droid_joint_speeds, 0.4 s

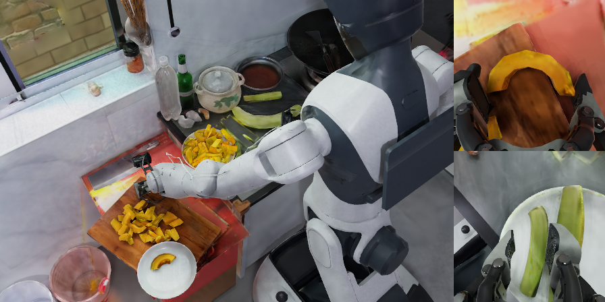R joints -82 -45 38 -124 -58 10 47, 257 -34 68, 34 54 -77, 75 -65 -12, 37. L joints 48 -68 -55 -21 60 -11 -15, 508 434 -107, 54 6 -84, -10 -99 -13, 96. Camera -392 706 1326, 48 -35 -80, -58 -81 0

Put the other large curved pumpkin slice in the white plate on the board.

[0.33, 0.05, -0.02, -0.10, -0.03, -0.36, 0.34, 0.69, 0.00, 0.00, 0.00, 0.00, 0.00, 0.00, 0.00, 0.36]
